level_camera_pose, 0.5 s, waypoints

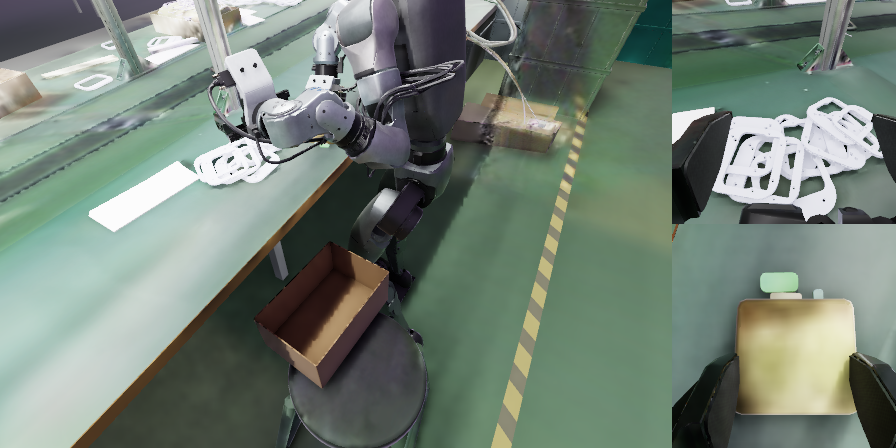R -42 409 676, -8 90 -42, -98 0 19, 54. L -171 283 539, -56 26 79, 81 -4 59, 82. Camera 424, -3 73 68, 100 4 0
R489602419492590458402500519054 L457571385444526579581496559082

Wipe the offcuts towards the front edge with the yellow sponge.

R490601418491590458402499519070
